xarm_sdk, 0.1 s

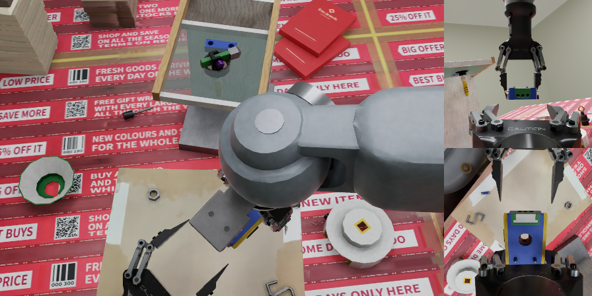R 410 -48 205, 29 -1 -96, 74 63 22, 64. L 358 22 189, 57 -81 17, -77 -59 -24, 81. Camera 126 24 840, 51 -6 -86, -11 -99 0
right.set_servo_cartesian([409.8, -48.0, 205.3, 167.2, 11.0, 127.8])
right.set_gripper_position(537)
left.set_servo_cartesian([358.3, 21.9, 189.5, -55.1, -73.0, -178.7])
left.set_gripper_position(685)

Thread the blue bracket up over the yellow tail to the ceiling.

right.set_servo_cartesian([411.0, -51.0, 208.0, 166.8, 10.5, 126.1])
right.set_gripper_position(407)
left.set_servo_cartesian([355.9, 17.3, 195.3, -49.7, -73.0, -183.4])
left.set_gripper_position(691)
